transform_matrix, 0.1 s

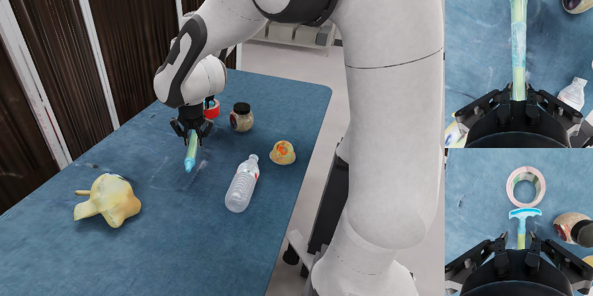R 587 -205 100, 0 -1 -100, -93 -37 0, 49. L 503 1 96, 0 -1 -100, -94 -34 0, 27. Camera 118 671 662, 31 -73 -61, -92 -39 0
right matrix: 0.369 -0.930 0.004 0.587 -0.929 -0.369 -0.007 -0.205 0.008 -0.001 -1.000 0.100; gripper: 0.049
left matrix: 0.339 -0.941 0.001 0.503 -0.941 -0.339 -0.005 0.001 0.005 0.001 -1.000 0.096; gripper: 0.027

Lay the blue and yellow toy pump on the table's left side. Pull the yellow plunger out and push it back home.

right matrix: 0.356 -0.934 -0.008 0.585 -0.934 -0.356 -0.003 -0.218 0.000 0.008 -1.000 0.141; gripper: 0.050
left matrix: 0.354 -0.935 0.000 0.502 -0.935 -0.354 -0.001 0.011 0.001 0.000 -1.000 0.096; gripper: 0.000
